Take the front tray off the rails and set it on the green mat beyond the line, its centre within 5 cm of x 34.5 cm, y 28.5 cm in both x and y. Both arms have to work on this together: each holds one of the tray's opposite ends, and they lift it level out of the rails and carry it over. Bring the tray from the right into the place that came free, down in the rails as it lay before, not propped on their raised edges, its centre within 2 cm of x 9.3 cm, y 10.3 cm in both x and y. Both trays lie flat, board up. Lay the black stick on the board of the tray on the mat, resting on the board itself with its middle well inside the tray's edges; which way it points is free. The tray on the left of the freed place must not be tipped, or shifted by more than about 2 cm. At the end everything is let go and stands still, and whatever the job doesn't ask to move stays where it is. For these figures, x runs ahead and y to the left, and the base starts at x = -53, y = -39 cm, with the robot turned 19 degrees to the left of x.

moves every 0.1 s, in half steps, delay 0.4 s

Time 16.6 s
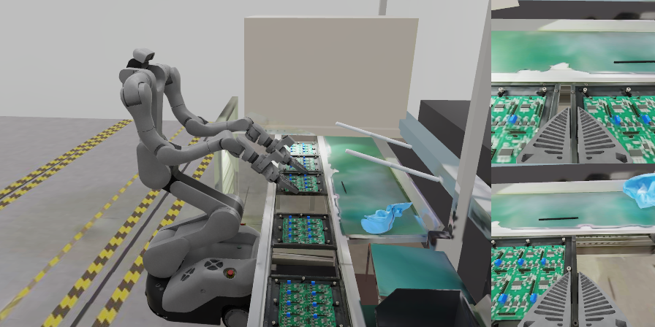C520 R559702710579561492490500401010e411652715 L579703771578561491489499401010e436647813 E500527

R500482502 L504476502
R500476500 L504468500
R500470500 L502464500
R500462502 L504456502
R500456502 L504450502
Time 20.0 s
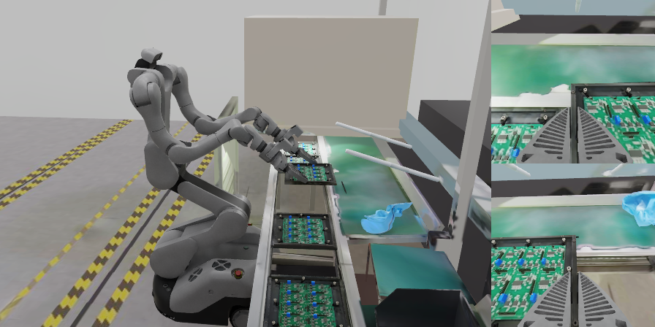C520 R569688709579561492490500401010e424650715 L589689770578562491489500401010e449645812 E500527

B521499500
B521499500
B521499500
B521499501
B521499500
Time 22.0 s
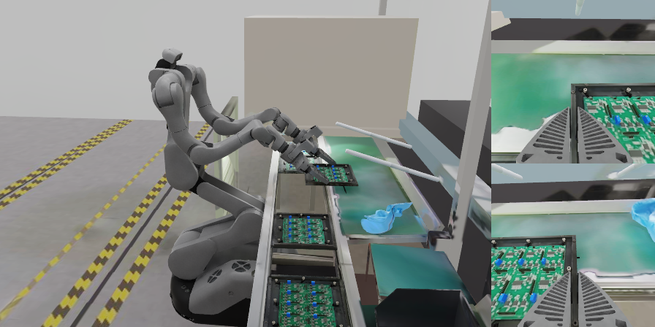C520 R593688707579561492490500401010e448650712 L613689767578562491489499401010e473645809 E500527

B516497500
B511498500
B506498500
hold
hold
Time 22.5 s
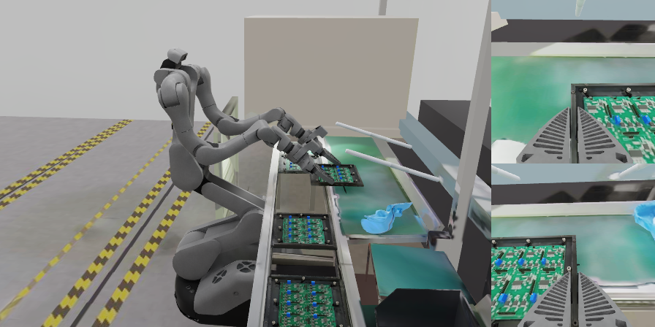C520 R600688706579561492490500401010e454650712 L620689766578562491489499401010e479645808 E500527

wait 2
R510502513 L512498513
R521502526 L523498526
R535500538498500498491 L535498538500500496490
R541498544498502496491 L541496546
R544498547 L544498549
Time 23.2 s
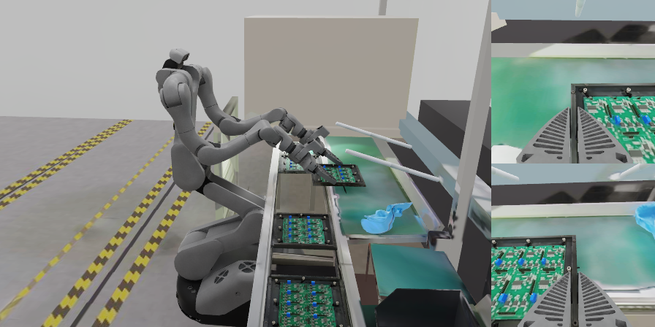C520 R601688706579561492490501401010e456650712 L621689767578562491489500401010e481645808 E500527

R546498547500500496491e531480511 L546496549500498496490
R548496547e531480505 L546496549
R545498545500500496491 L542498548500500496490
R546494547499500494491 L544496549
R546494549 L544498551500500498490
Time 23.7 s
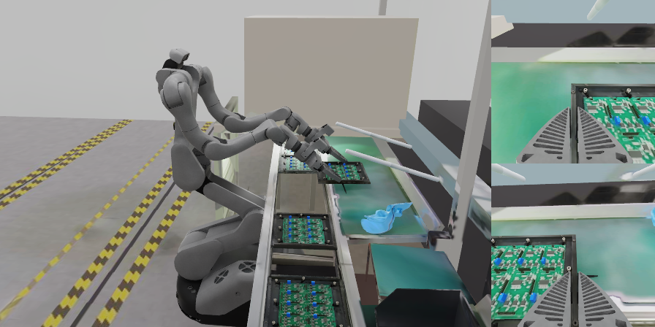C520 R611689717580560491489500401010e463645717 L632688778580559491489500401010e487641815 E500527

R546494547500500496491 L544498551500500496490
R545492545497500494491e537464508 L542496548
R529492529e526480497 L526498533
R526492519 L521498526
R527496521 L521502524500500498490
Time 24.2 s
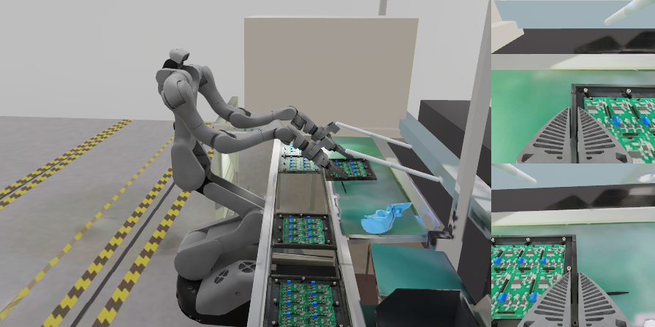C520 R621690728581558492489501401010e470639720 L641688789581557491489500401010e492635820 E500527

R525496525500500496491 L521502530
R518494516e514488496 L514500521
R511500511e511492491 L510508515
R512506501 L507514507
R510510501 L505516506
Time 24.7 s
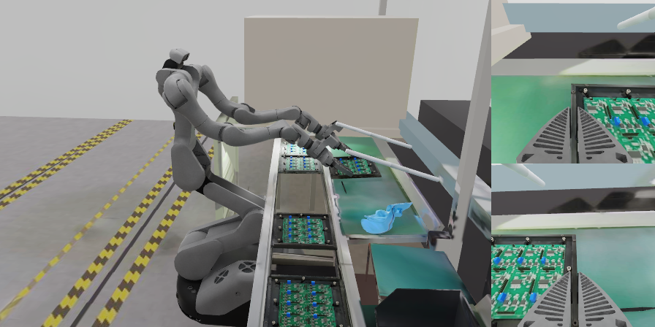C520 R628691736582556491489501401010e477631722 L649688797583556491489500401010e496630823 E500527

R507504505 L503512508
R504504504 L501512508
R502506502 L499514506
R502504500e503504488 L498512504
R502502500e502506486 L498510504
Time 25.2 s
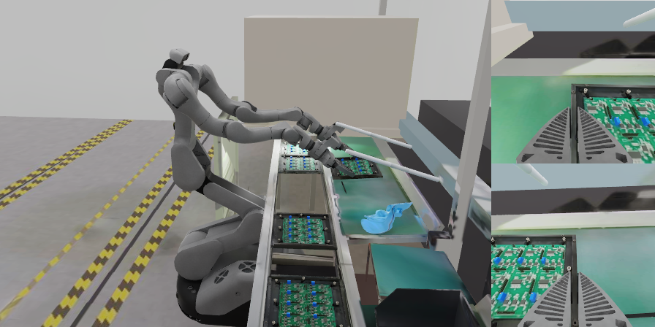C520 R630692738582556491489501401010e479629722 L651690799583556491489500401010e498628824 E500527

R505500493 L498510500
R503500494 L498510500
R504502496 L496510500
R502500496 L496508502
L496508502
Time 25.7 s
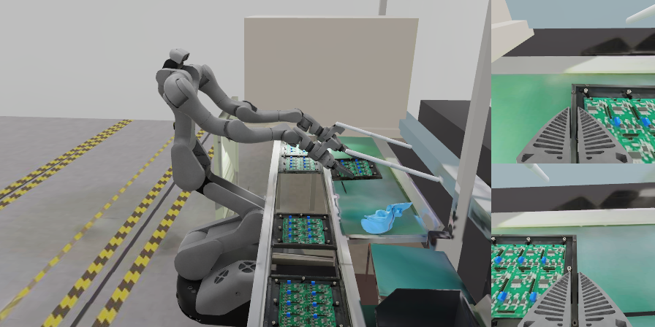C520 R630694739582556492489501401010e480628721 L651692800583555491489501401010e499627824 E500527

L496508502
L496508502
L496508502
L496508502
L496508502
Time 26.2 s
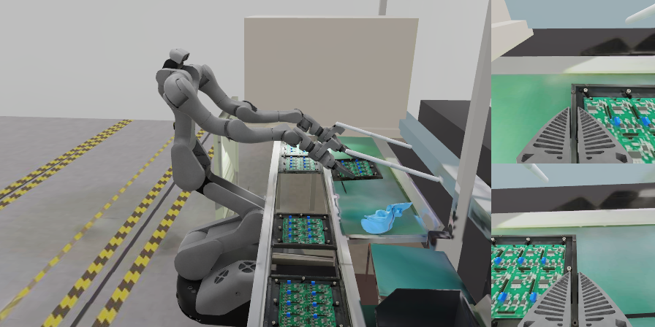C520 R631694739583556492489501401010e480628721 L651692799583555491489501401010e499627824 E500527

L496506500
R500502498500500500514 L496506500500500500518
R500502498500500500513 L496506502500500500518
R500502498500500500512 L496506502500498500515
L496508498
L497506492
L498504496
L498502498
R492478503 L494492499
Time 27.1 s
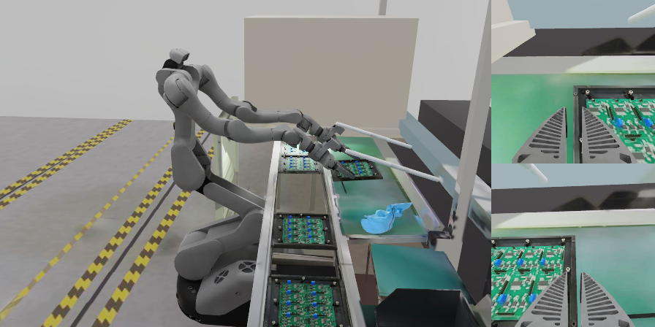C520 R631694738583555491489501401022e480628721 L651692800583555492490501401026e498627824 E500527

R484458504 L492482499
R472466481 L486472504
R463478460 L483466506
R459498442502500502500 L476470501500502500500
R459510436504500502500 L469478495
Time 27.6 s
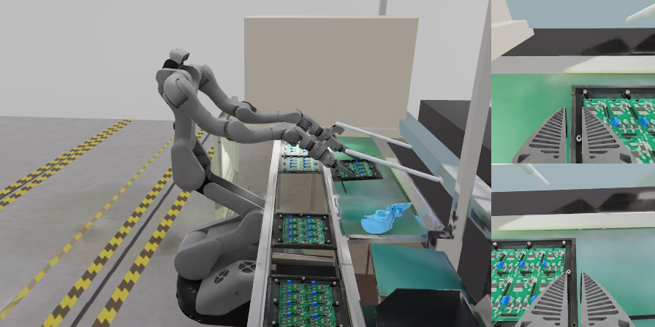C520 R630689739583555492489501401022e478631719 L650691799583555491489501401026e497629824 E500527

R458516432504500504500 L464492488502502502500
R460514434 L462502484502504502500
R460512434502500502500 L461504478
R461512436504500502500 L459506478500504500500
R461512436 L459506478502504500500
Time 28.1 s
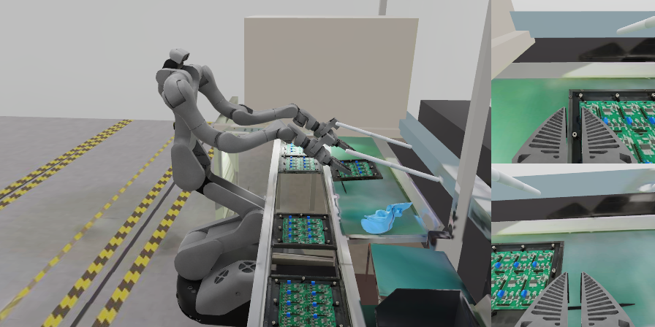C520 R621686726583555493489503401022e471642709 L644684798583555491488501401026e492634826 E500527

R460512434502500504500 L459508478502504502500
R461512436504500504500 L461506478502504502500
R461510436 L461504478500504500500
R461510436502500502500 L463504476500504500500
R461510436502500502500 L463506474502504502500
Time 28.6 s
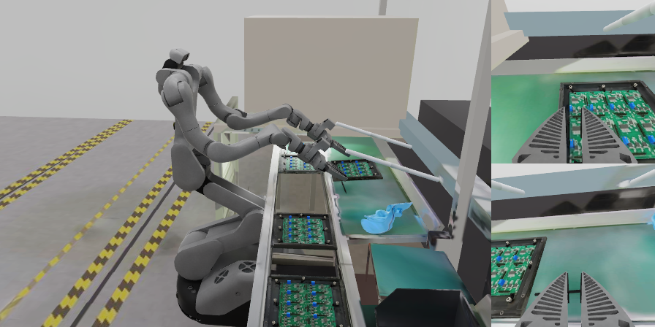C520 R613687709583556494489506401022e462649699 L635685792583555488484502401026e485640826 E500527

R461510436504498502500 L466506470502506502500
R459510438 L468506469
R459510436502500504500 L472506467500504500500
R461512438 L474506465500504500500
R461510438502500502500 L478506466502506500500
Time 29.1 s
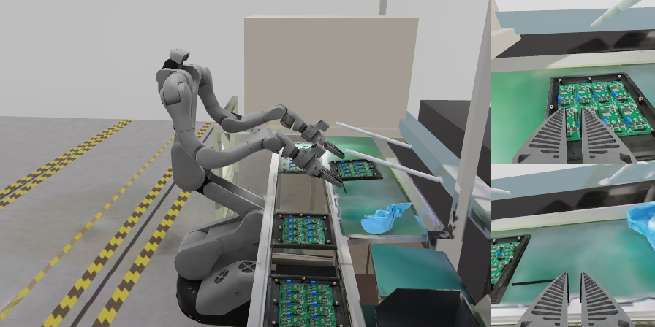C520 R605687695583556496489509401022e455652689 L627685786582555485481503402026e480644826 E500527

R461510438504500502500 L480504466504508500500
R461510436 L485504472504514500500
R459510438502498504500 L487504475506520499500
R459510438 L491502477506520499500
R461510438502500502500 L495498476506520499500
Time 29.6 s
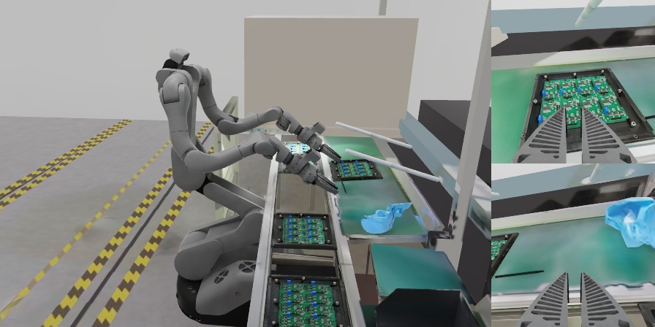C520 R597688679582557498489512401022e447653679 L621686777581555481476503403026e477646825 E500527

R461510438504500502500 L497496476506520499500
R461508438 L499496476506520499500
R461508436502500502500 L499498474504522498500
R461508438504500502500 L501498474504522498500
R463508438e473492477 L501500476506520499500
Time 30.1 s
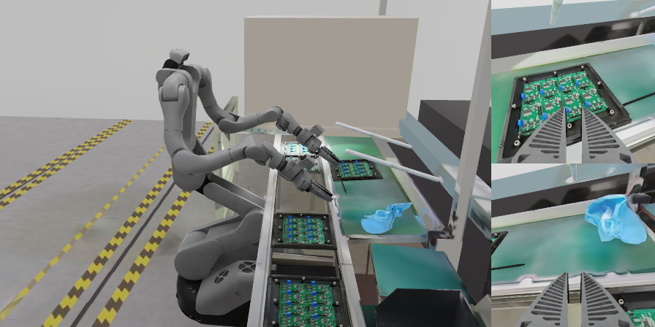C520 R588689662582558500489515402022e439652670 L617688768576557470459507409026e478643830 E500527

R461510438504500502500e475490479 L503496473506520499500
R461512436 L507494473506520497500
R460512434502500504500 L509496473506520497500
R462508434 L509496473506520497500
R462506434504500502500 L509494473506520497500
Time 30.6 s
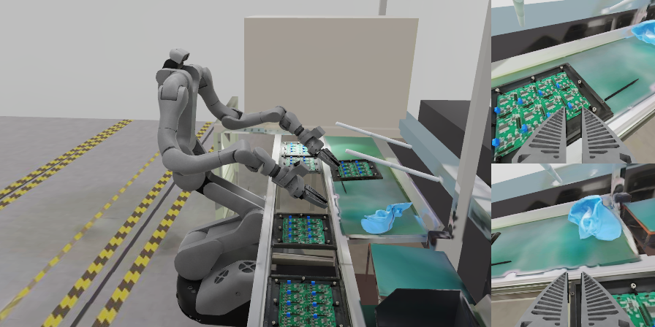C520 R580689647582558502489518402022e432650662 L615689759569558457442510419026e483638835 E500527

R461506436 L511494471506520497500
R461508436502500502500 L511494471506520497500
R463508438504500502500 L511494471506520497500
R462506434 L511494469506520497500
R462506432502500502500 L510494467506520497500
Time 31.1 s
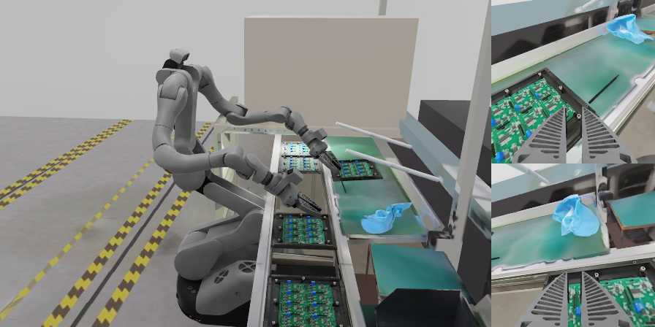C520 R570690628581558504489521403022e426645654 L614691748559560446426513434026e491630835 E500527

R462508432 L510492465504520498500
R462506430502502502500 L510492467504518498500
R465504438 L511492469504516498500
R477504456 L508490479504512498500
R480504464500500502500 L508490485502510498500
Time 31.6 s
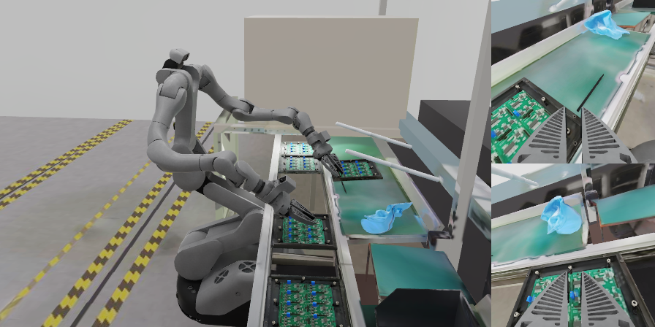C520 R562691615581559506490524404022e422641648 L614692740549563439416516448026e499623832 E500527

R480502466 L507494487502508500500
R482500466e506494495 L505494487502506500500
R487500473e506498497 L505494489502506498500
R492500483502500500500 L503496494
R492498485 L504496496502504498500
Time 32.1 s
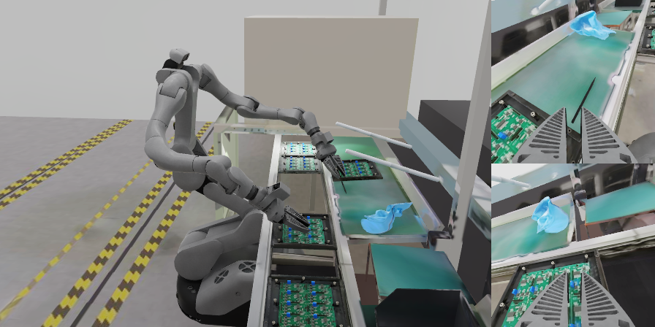C520 R556692603580559507489526404022e421637645 L615692734542564435410517459026e504617826 E500527

R494498485 L503496494
R494498485 L504496496
R492498485500500502500 L501496494502504500500
R494498485 L502498496
R494498487 L506494495
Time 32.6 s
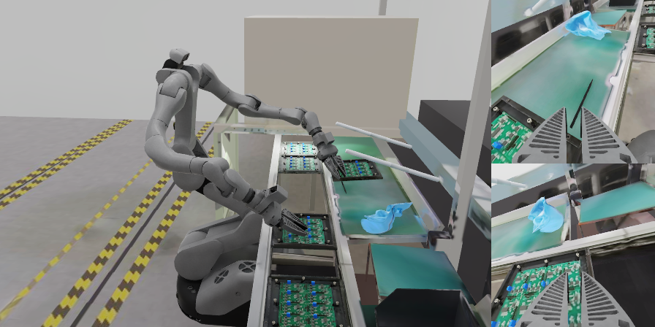C520 R553693598580559508490527404022e421636644 L615692731539564434409518463026e507615824 E500527

R495500494 L504496498
hold
hold
hold
hold
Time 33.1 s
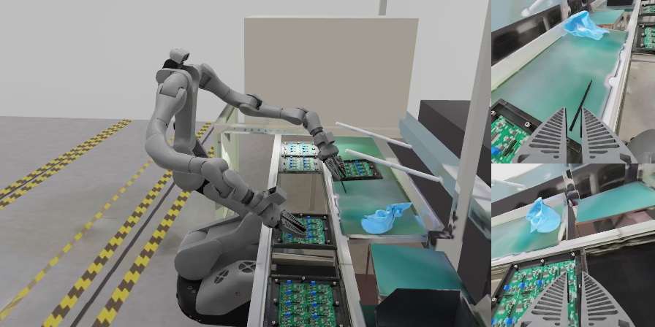C520 R552692595580560508489527404022e422635642 L615692730538565434408518465026e508614822 E500527

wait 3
R500508498502500500528 L502508498
R502516498502500500528 L503514494
R504518500500502498514 L503516492
R506516499 L505514491
R504520500 L505514491
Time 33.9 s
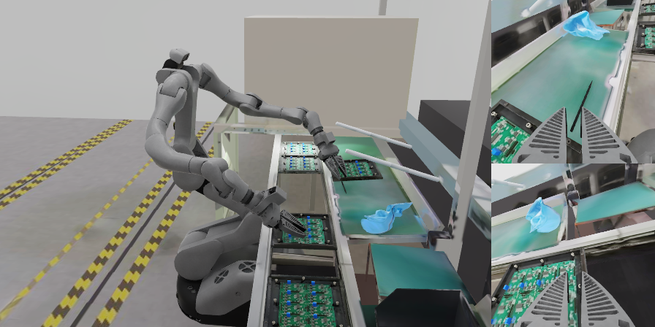C520 R552693595580560508489527404036e422635643 L616693730538565434408518465026e508613821 E500527

R504518500 L507514491
R504510502 L506508495
R504510500 L504502498
R504512500 L504502500
R504510502 L502504502
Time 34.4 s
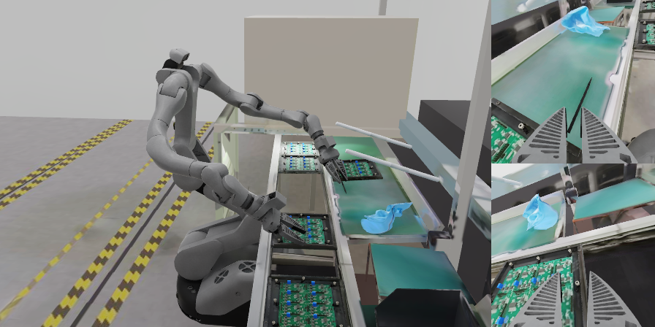C520 R552697595580560507489527404049e423636644 L616697728538565434408518465026e509612817 E500527

R504510502 L502504502
R502512502 L502506502
R504512500 L502506502
R504508502 L500506502
L500506504
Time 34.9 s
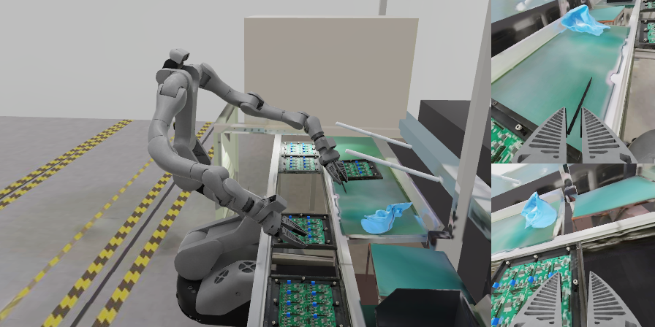C520 R553700594580559507489527404049e424637644 L616698727538565434408518465026e510611815 E500527

L500506504
L500506504
L500506504
L500506504
L500506504
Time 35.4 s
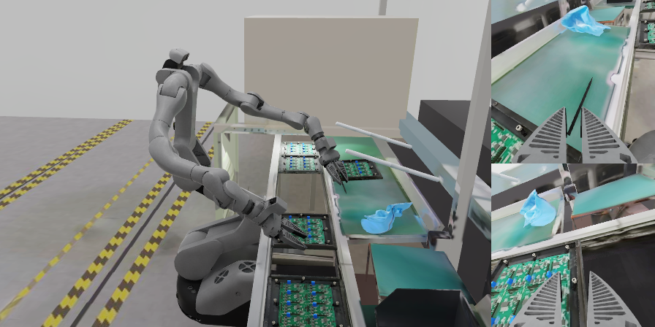C520 R553701594580559508489527404049e425637645 L617698727538564434408519465026e510611815 E500527

L500506504
R502500520 L500506504500498500474
R503500540 L500506504500498500474
R503502560 L498494504500500500492
R505504578 L498480504
R504504586 L499466510500498502500
R504502584 L500458518
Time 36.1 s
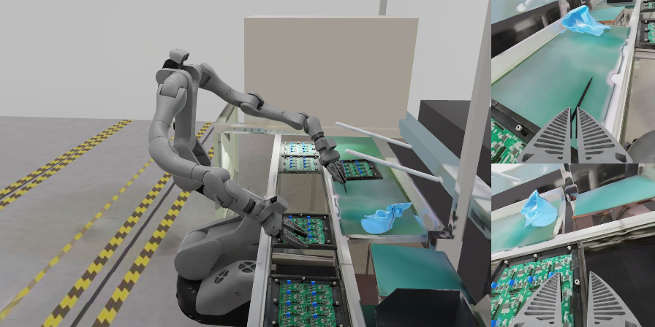C520 R554701597580559506488526404050e423639646 L617698727538564434408519465003e510611816 E500527

R503502582 L500472520498486502500
R504502584 L502488518496474502500
R506500584 L494502517494472503500
R506500584 L492506517494474503500
R506502586 L492508519494472505500
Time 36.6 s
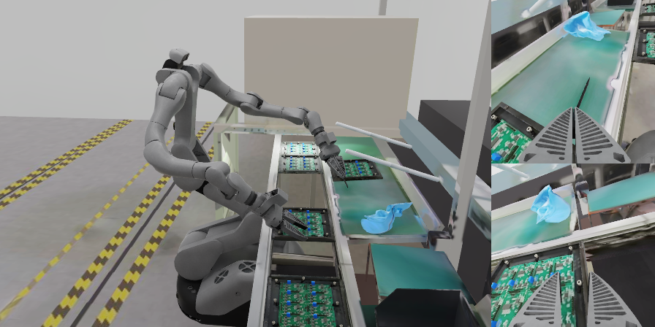C520 R556701612580559506488525404050e418643651 L617690729540565435409519463001e508613820 E500527

R504502586 L494506521494472505500
R504502588 L492504517494474505500
R504504588e501522540 L492504517494474505500
R504504588e501522542 L492504517494472505500
R506502586 L492504515494472505500
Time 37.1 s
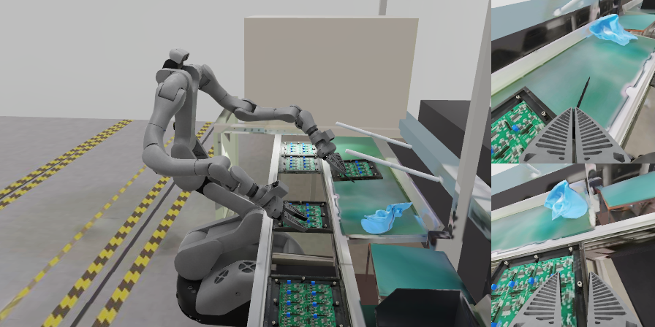C520 R558701631580559505488525404050e415648659 L619688735556562445422515439001e500625825 E500527

R506502586 L491504513494474505500
R508500584 L494504515492474503500
R508498584 L496502517492474503500
R507498582 L494504515494474505500
R507498580 L498502516494474505500
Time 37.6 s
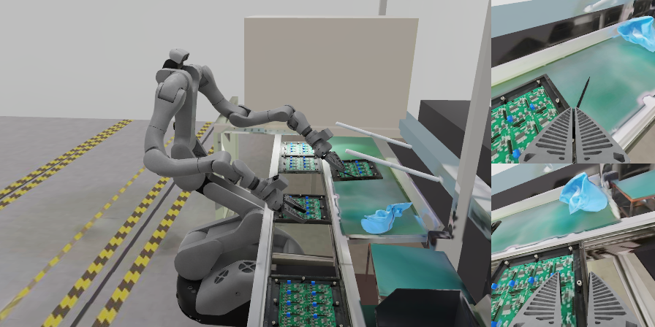C520 R559701647580559506488526404051e414652668 L619688741566562457438511422001e494633823 E500527

R508498584 L500502520494474503500
R509498579 L506502532494476503500
R509496579 L509502539494482503500
R507498580 L516500549496484502500
R507496580 L518502552498484502500
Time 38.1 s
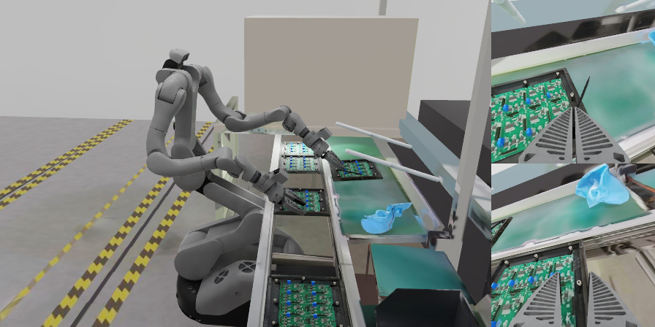C520 R561702665580560506488526404051e414656676 L620688748573562471459506409001e489639815 E500527

R507496582e509508547 L520502550498484502500
R507498582e511506547 L522500550498484502500
R509496581 L524498550498484500500
R509494581 L526496549498484500500
R509494579 L523506542498486500500
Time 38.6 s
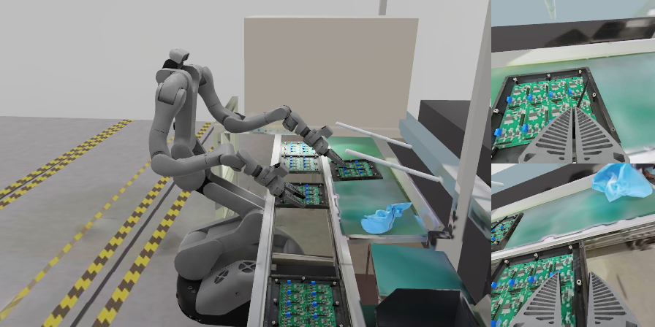C520 R563702683580560506488526404051e415658686 L624688759576562481474502403001e487641811 E500527

R509494579 L520512532498488500500
R510496573 L510518519498494500500
R509496565 L507516509
R506498550 L503514506
R505498542 L500512504
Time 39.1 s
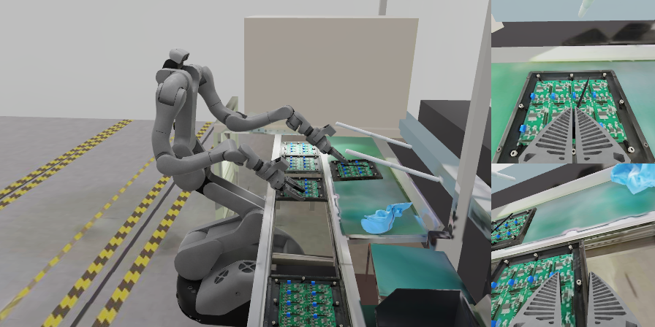C520 R565702703580560506488526404050e416659697 L630690771577563491488500401001e488640810 E500527

R504498538 L500510504
R502498538 L498510504
R502498532 L498508504
R503498524 L498508502
R501498522 L498508502
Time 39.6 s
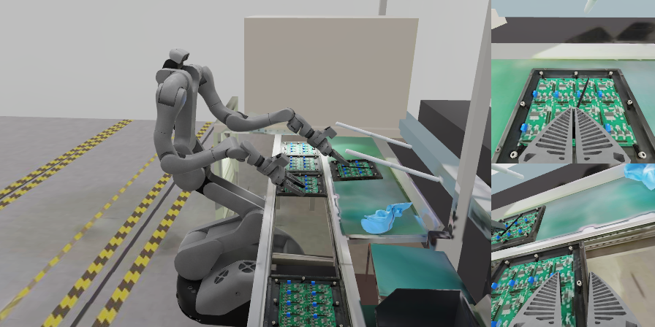C520 R567702713580559506488526404050e417658702 L631692772578562491489500401001e489640810 E500527

R501498522 L498508502
R501498522 L498508502
R501500522 L498508502
R501500522 L498508502
R500500518 L498506504
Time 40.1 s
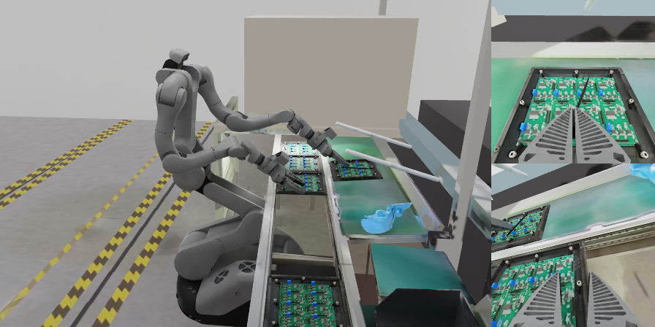C520 R567702718580559506488526404050e418658705 L631693772578562491489500401001e488640810 E500527

R500500514 L498504504
R499500510 L498504504
R499500510 L498504502
R499500510
R499500510
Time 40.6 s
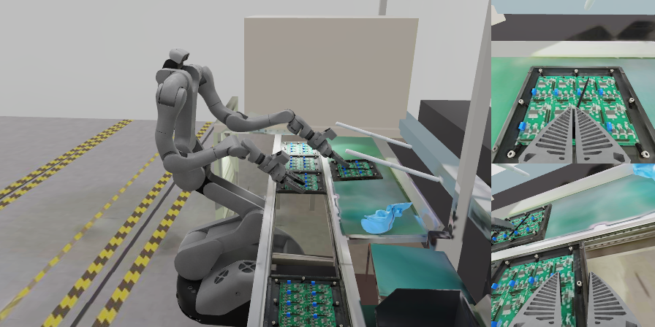C520 R568702720580559506488526404050e418658706 L631694772578563491489500401001e488640810 E500527

R499500510
R499500510
R497500510 L500500502500500500517
R497498510 L500500502500500500517
R499500510 L500500500500500500513
R499500510
R497498510
R499500510
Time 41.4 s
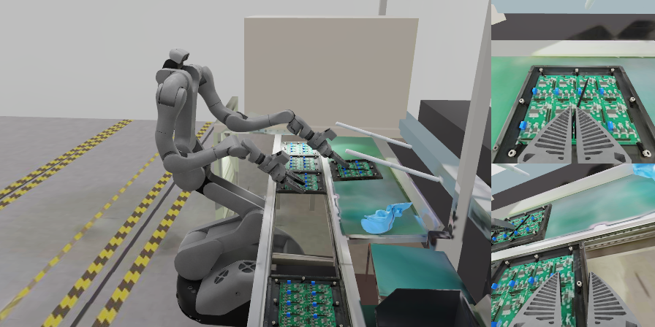C520 R568702720580559506488526404050e418658706 L631694773578563491489500401009e488640810 E500527

R499500510
R496488498 L492480499
R494478487 L484462500
R492460483 L464456502
R486454483 L446462500
R489464489 L455480497
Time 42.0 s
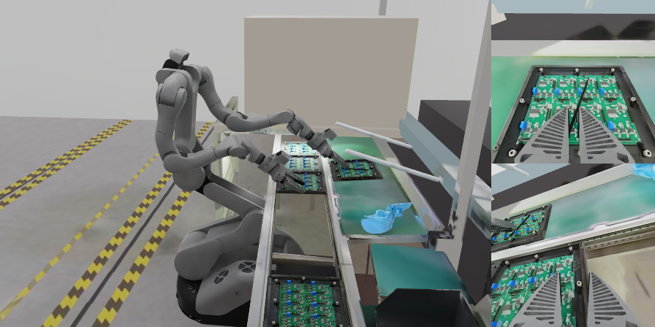C520 R568701720580559506488527404050e418658706 L631694773577563491489500401016e488640810 E500527

R493482495 L473492497
R496490496 L484496498
R495492494 L486494500
R497490494 L486496500
R497492494 L486494500
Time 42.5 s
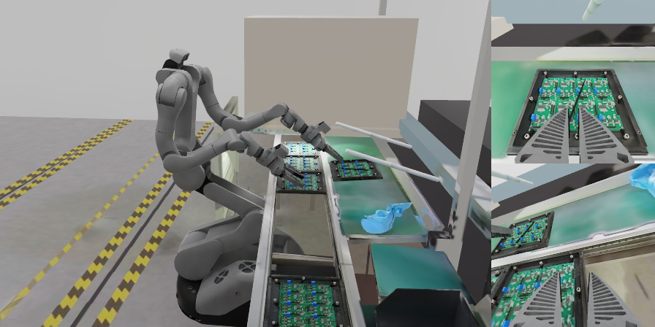C520 R566692718580559508489527404050e419658706 L622685773578562491489500401016e483644810 E500527

R497490494 L488496497
R497494494 L492498499
R499498494e505502491 L496498498
R499500494e505502489
R501500494
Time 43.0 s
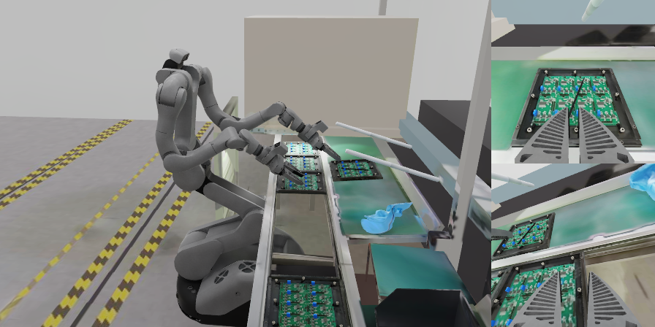C520 R565690718580559508489527404050e419658707 L619684773578562491489500401016e481646810 E500527

R500502496
hold
hold
hold
hold
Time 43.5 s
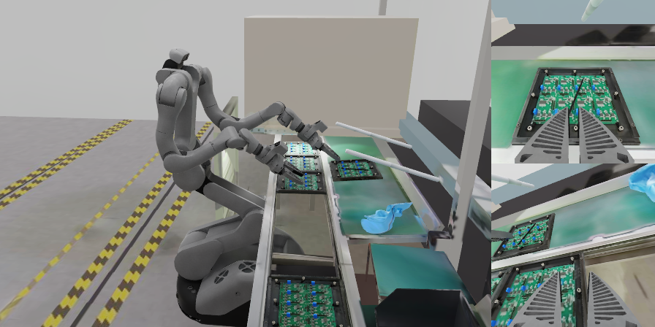C520 R565689717580559508489527404050e420658706 L619684773578563491489500401016e480646810 E500527

hold
hold
hold
hold
hold
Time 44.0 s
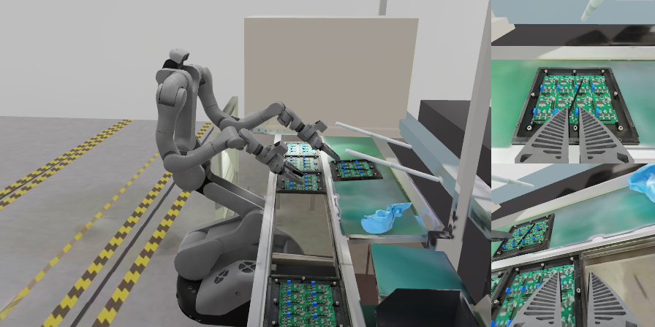C520 R565689717580559508489527404050e420658706 L618684773577563491489500401016e480646810 E500527

hold
hold
hold
hold
hold
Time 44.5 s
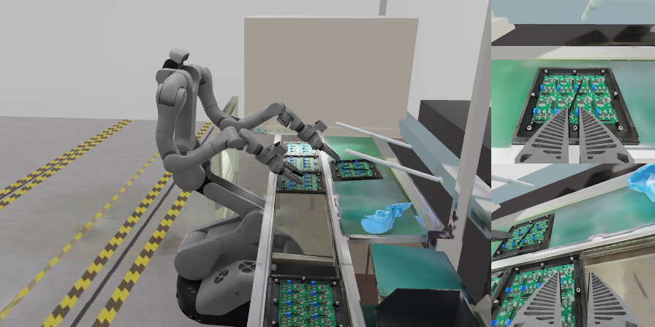C520 R565690717580559508489527404050e420658706 L618684773577563491489500401016e480646810 E500527

done
